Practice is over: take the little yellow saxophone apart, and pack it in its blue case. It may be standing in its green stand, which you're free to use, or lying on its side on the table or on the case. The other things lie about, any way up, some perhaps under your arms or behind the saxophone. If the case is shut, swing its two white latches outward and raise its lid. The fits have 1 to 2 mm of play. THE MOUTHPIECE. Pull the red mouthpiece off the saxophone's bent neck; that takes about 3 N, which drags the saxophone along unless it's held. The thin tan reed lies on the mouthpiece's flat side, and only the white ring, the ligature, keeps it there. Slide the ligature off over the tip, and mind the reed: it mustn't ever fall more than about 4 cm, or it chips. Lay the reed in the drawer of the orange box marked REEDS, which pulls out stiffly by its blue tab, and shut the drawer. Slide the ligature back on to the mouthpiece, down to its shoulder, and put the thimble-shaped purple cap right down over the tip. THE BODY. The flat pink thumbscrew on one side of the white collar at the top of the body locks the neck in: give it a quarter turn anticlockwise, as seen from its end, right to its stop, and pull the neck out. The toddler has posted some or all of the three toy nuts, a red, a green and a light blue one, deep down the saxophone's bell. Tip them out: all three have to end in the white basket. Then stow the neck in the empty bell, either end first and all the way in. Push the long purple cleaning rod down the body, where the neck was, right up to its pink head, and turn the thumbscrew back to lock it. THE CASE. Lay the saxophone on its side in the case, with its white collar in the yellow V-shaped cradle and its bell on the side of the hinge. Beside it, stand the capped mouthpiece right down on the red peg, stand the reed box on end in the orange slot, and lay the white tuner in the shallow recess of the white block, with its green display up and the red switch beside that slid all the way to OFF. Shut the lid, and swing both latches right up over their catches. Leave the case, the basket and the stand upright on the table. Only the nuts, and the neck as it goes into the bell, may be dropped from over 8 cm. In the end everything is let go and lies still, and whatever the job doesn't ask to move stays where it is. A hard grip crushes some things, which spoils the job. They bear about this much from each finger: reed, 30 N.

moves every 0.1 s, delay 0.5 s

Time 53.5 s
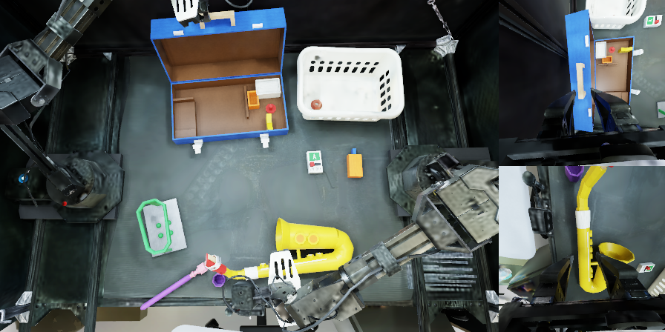C578 R516699226490599513490486599046 L475651371535593514507512401030

R503520505502501497500
R503519506502501497500
R503519507502501498500
R503517507502501498500
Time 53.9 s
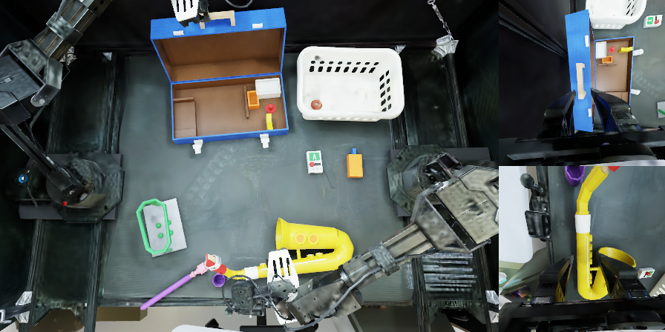C578 R515702227486598514488484598046 L475651371535593514507512401030

R503515507502501498500
R503513507502501497500
R503511506502501497500
R504511506502501497500
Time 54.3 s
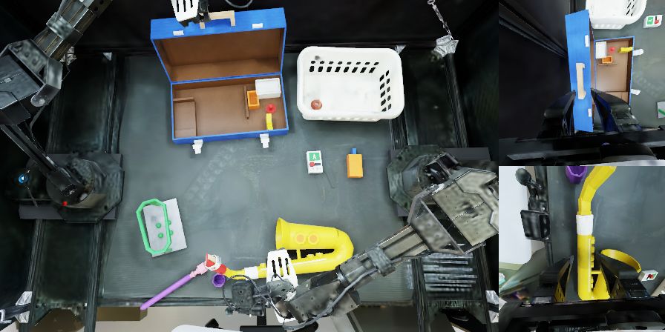C578 R515705227486598514488484598046 L475651371535593514507512401030

R504510506502501497500
R503510505
R502508505
R501505504
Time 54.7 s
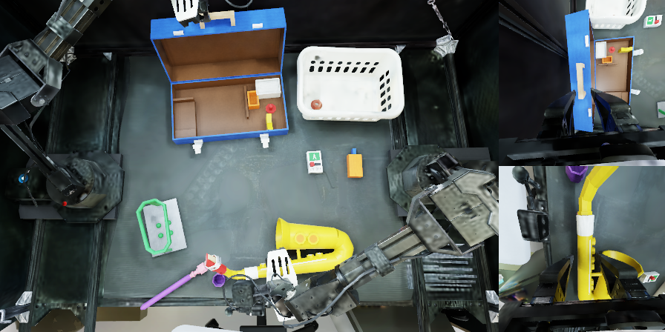C578 R515707227486598514488484598046 L475651371535593514507512401030

R501503503
R501501503
hold
hold
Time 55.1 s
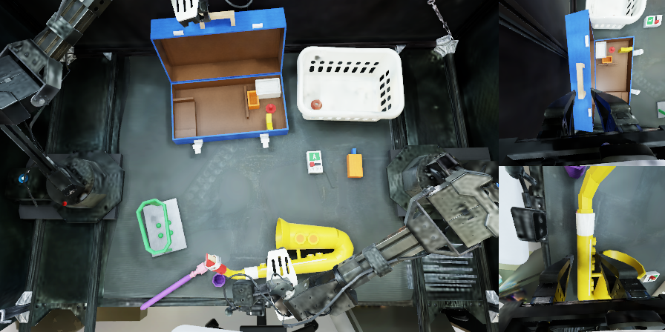C578 R515708227488598515487483598046 L475651371535593514507512401030

hold
hold
R499500499499500501460
R499500499499500501460
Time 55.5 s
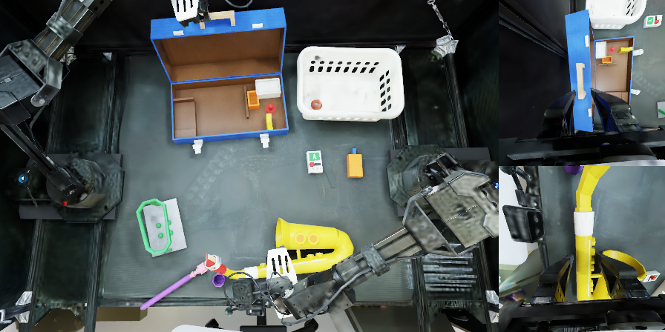C578 R515709228489598516488482598046 L475651371535593514507512401030

R500499500500500500464
R500499500500500500464
R500499500500500500464
R500499500
R500499500
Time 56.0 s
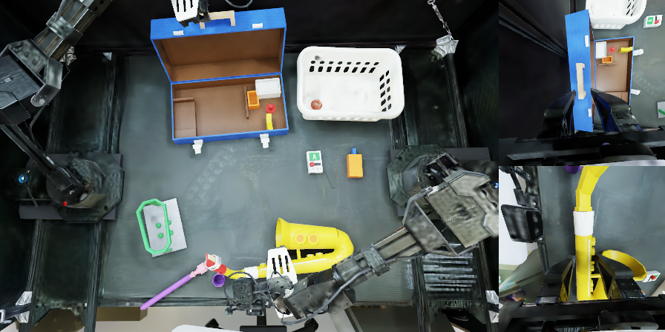C578 R516709228489598516488483598037 L475651371535593514507512401030

R500499500
R500499500
R500487500
R500474500
R498463499
R494455497498500503490
R494465496498500503490
R494478497498499503490
R495487497499499503490
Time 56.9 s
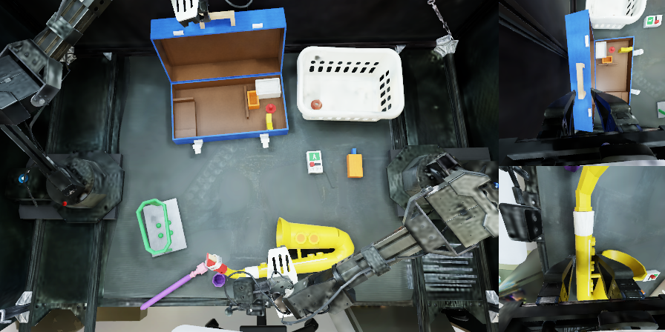C578 R516709229490598517488482598037 L475651371535593514507512401030

R494488497499499503490
R495488497499499503490
R495489497499499503490
R496492498
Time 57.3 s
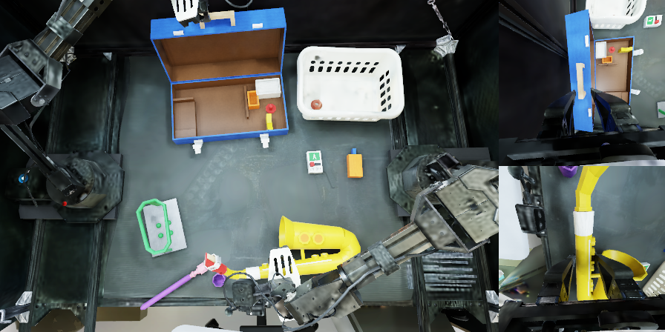C578 R517700229491598517489482598037 L475651371535593514507512401030

R497495498
R498497499
hold
hold
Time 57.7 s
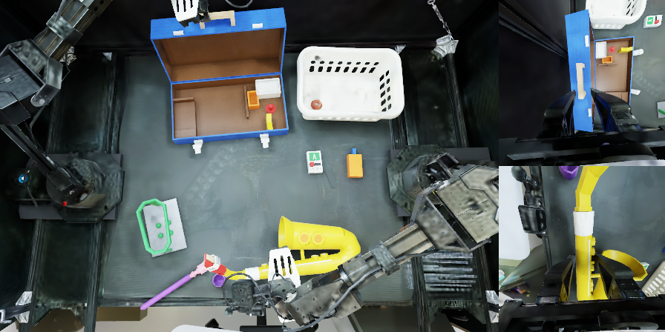C578 R516699229491598517489482598037 L475651371535593514507512401030

hold
hold
R501492500 L504498489495499500519
R500484501 L507497478490498501519
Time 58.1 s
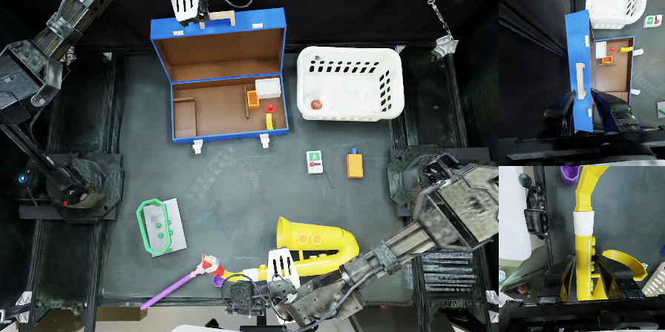C578 R515697228489598516489482598037 L475651371535593514507512401030

R499482503506499503490 L512495467486499500511
R499485505512498505490 L517496460483500500500
R499490504512498505490 L516499466485500501500
R501491503513497505490 L516499465484500501500
R499490507515498506490 L516499463482500501500
R499491508513499505490 L515500467485500500500
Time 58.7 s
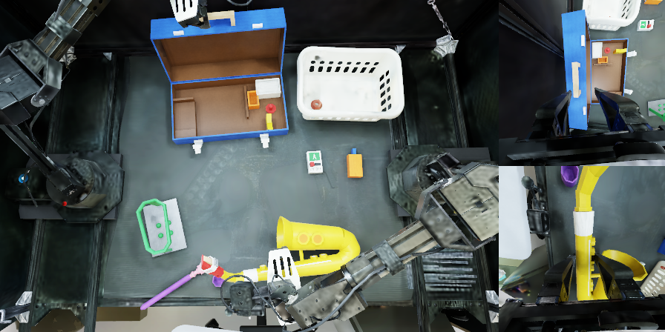C578 R515695228488598516488482598037 L475650369534593510510507401047

R499490510514498506490 L515500466484500500500
R498488512516498506490 L516499463482500500500
R499490511514498505490 L514500468485501501500
R499489512515498505490 L515499467484501500500
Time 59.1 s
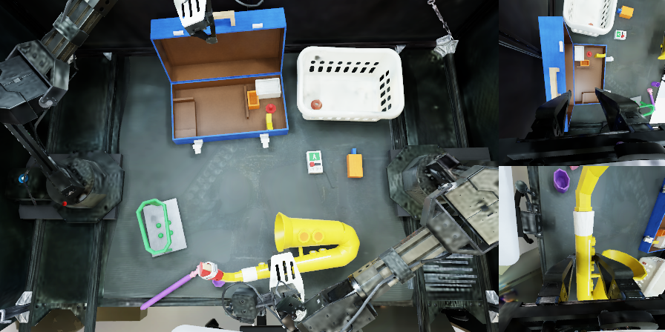C578 R514689231481593531487467593037 L480648355535593491513486402048

R498486515516498506490 L516499463482500500500
R499489513514498505490 L514499470485500500500
R500488515515498505490 L514500467484501500500
R500485518517498506490 L515501463481500500500
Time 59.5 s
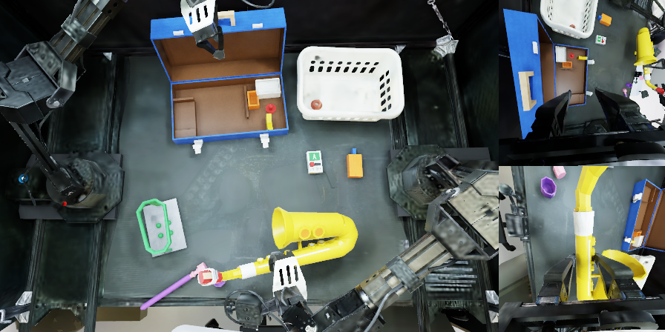C578 R513685235473585545488451586037 L484646343536590475515468407048

R501489515514498505490 L512502470484501501500
R500486516515498505490 L513502468483501501500
R499482519518498506490 L514502463480500501500
R500486516514498505490 L511503471485500501500
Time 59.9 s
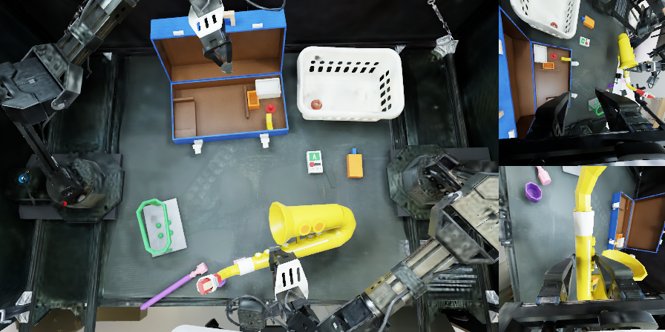C578 R511679239466576556490438578037 L488644332537584460517451414048

R500484517516498506490 L512502469484501500500
R499481520518497507490 L513499465480500500500
R498476524522497508490 L515497460477499500500
R497474526522497508490 L515496458476499500500
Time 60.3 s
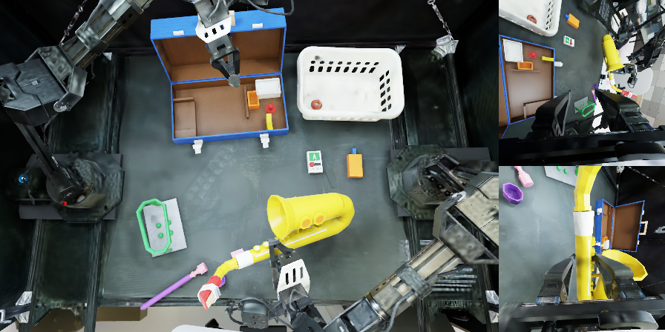C578 R510673245460563567493425566037 L492642322539574446519436426048

R496473528522497509490 L514495460476499499500
R496472528522497509490 L513493461476499499500
R495472530523498509490 L511492465476498499500
R496472532523498508490 L510492467476498498500
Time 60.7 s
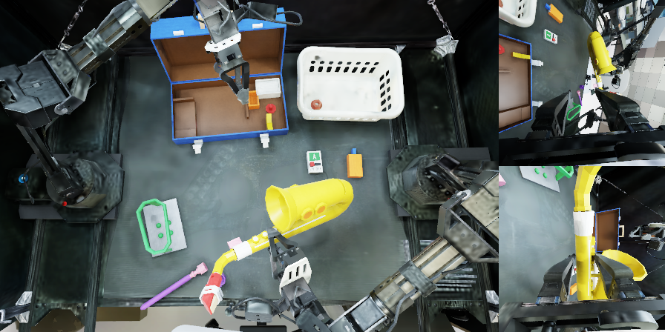C578 R509666251453547575498414552037 L496642311540562432521422441048

R496474529521498508490 L509493471479499498500
R497477526519498507490 L508495476483499498500
R498482521516499506490 L506496481487500498500
R499490514511499504490 L504497488492500498500
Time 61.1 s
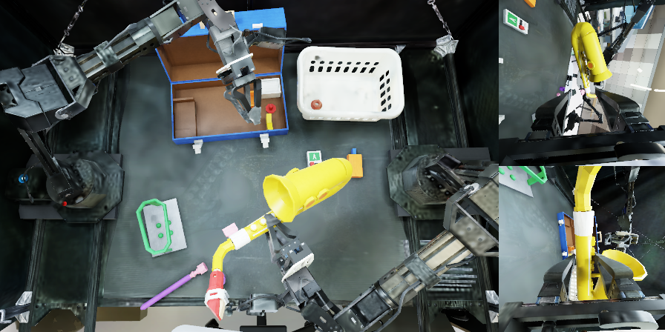C578 R507656259446523581505405530037 L501641299542541419523409466048

R499493510509499503490 L502497492496501498500
R499494510508499502490 L500498496
R500494511508499502490 L500498497
R500495510508500502490 L500499497
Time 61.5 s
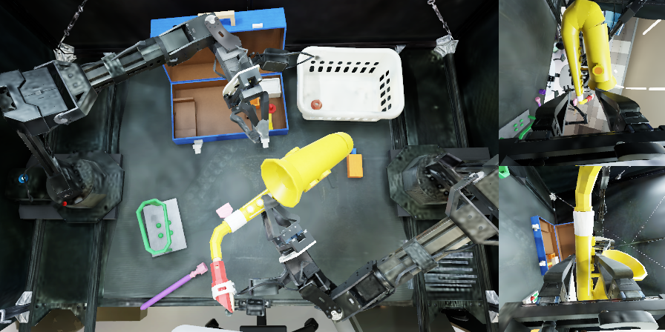C578 R505646268443500582514401509037 L505640290545521413523403489048

R499496508507500502490 L500499497
R499498507506500502490 L500499497
R500498508506500502490 L500500498
R500498508507499501490
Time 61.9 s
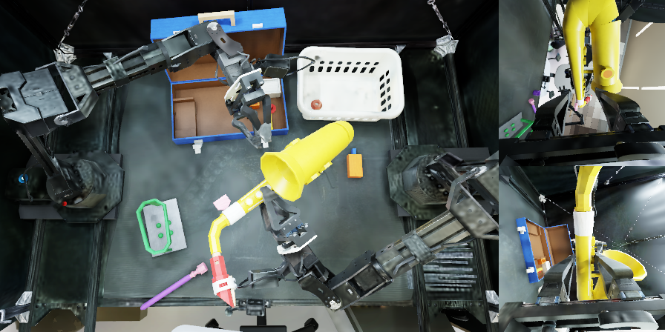C578 R504642271442490581518402501037 L506639288546517413523403493048

R501499506505500501490
R501502504504500500490
R501504502
R501504502
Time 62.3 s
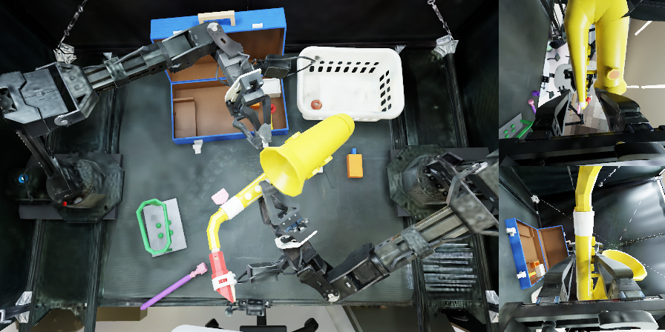C578 R504640273441485580520402496037 L506639288546516413522403493048

R500504502
R500505502
R500504501
R500504501
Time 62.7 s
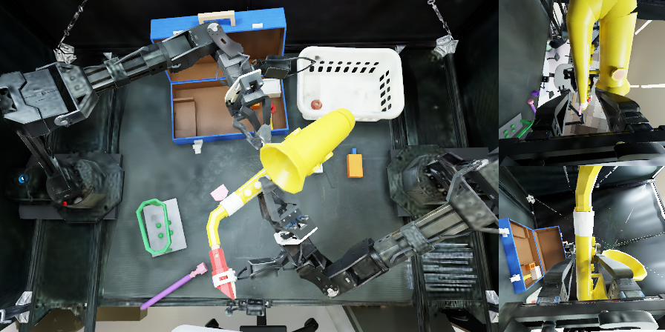C578 R504638275441481579522403493037 L506638287545516412521403494048

R500503500
R499503500
R499503500
R499502499
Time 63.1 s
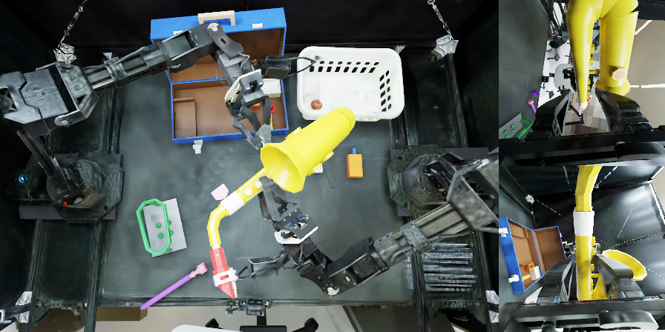C578 R504638275441480578522403492037 L506638287545516412521403494048

hold
hold
hold
L502502489499500498500
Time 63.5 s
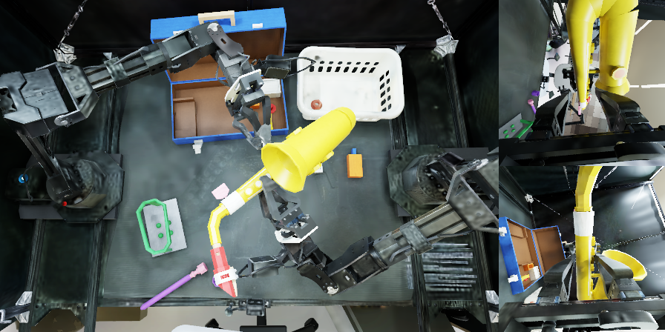C578 R504639276441479578522403491037 L506638287545516412521403494048

L503503480498500497500
L502502480498500498500
L503499481
L504495485
L504494486
L501494490
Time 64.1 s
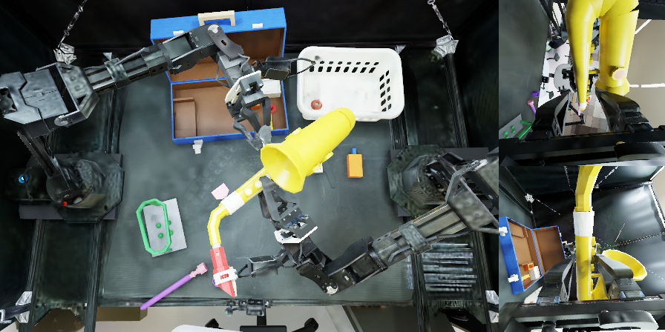C578 R504639276441479578522403491037 L506639287545515412521402494048

L501494492
L501494493
L502494491
L501494488
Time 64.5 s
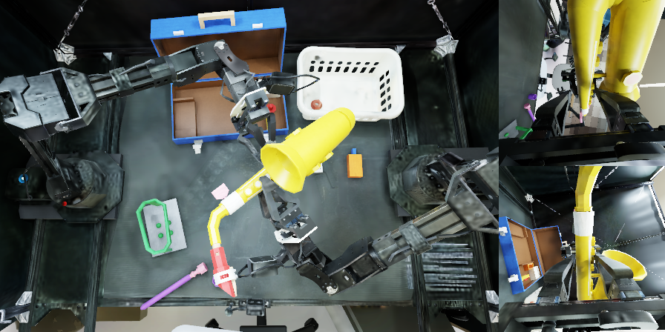C578 R504639276441479578522403491037 L508642280545513412520402496048

L501495486
L501495486
L500495487
R500500502 L499495487
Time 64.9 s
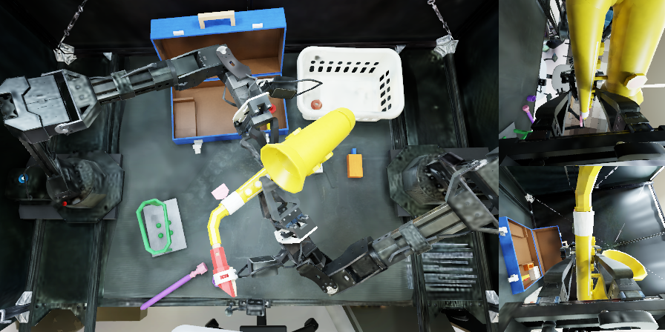C578 R504639276441479578522403491037 L509642279546513412520402496048

R500500502 L498495488
R500500502 L498495488
R500500502 L498495488
R500500502 L498495488
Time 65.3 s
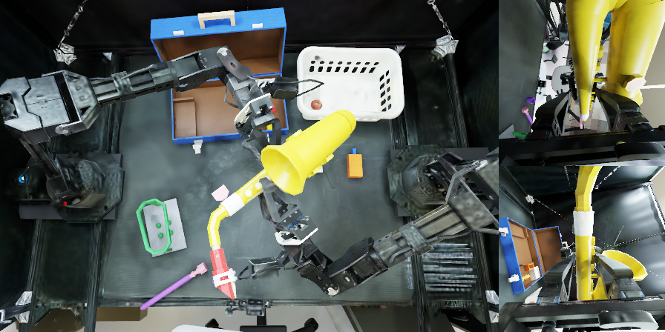C578 R504639275441479578522403491037 L510642278547513413520402496048

R500500502 L498495488
R500500502 L498495489
R500501503 L498496490
R500501503 L498496493
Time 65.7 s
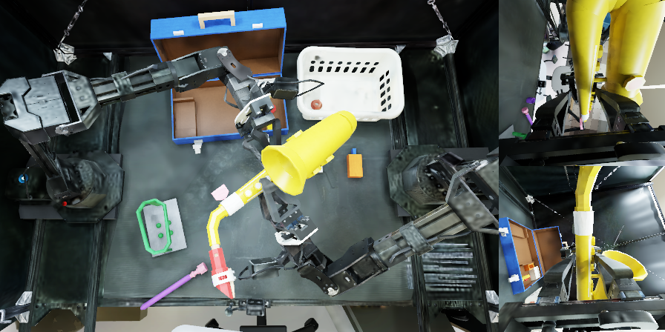C578 R504639275441479578522403491037 L511642278548513413520402496048

hold
R501501496 L501499513
R501502496 L501500514
R501501497 L501499513
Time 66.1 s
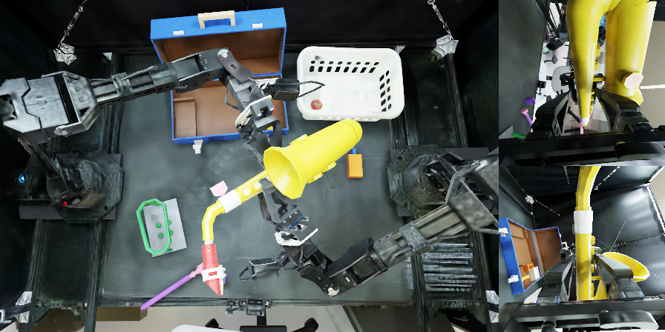C578 R504639275441479578522403490037 L511642277548513413520402496048

R501501496 L501499511
R500500496 L501499508
R500499497 L501500506
R499499497 L501501504
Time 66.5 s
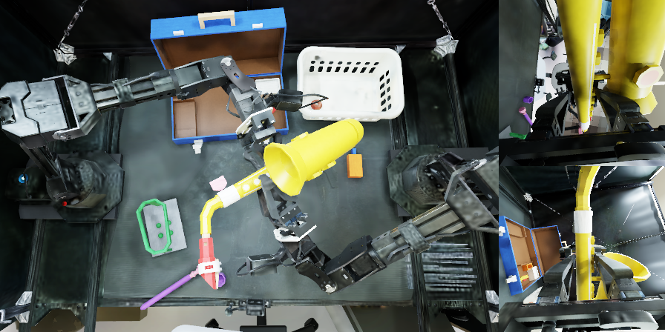C578 R504639276442479579522403490037 L510641272544513411519402495048

R500499497 L501500503
R500499497
hold
hold
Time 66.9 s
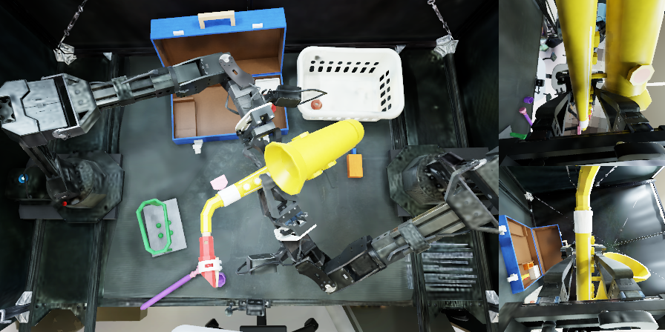C578 R504639277442480579521403491037 L510641274545513412519402495048

hold
hold
hold
L500501500500500500460
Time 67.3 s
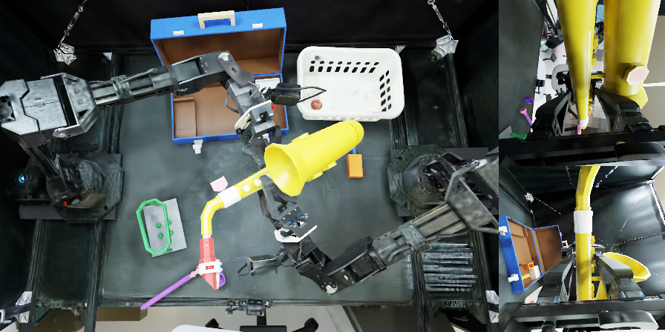C578 R504639276442480579521403491037 L510641274546513412519402495048

L500501500500500500460
L500500500500500500462
L500500500500500500462
L500500500500500499462
hold
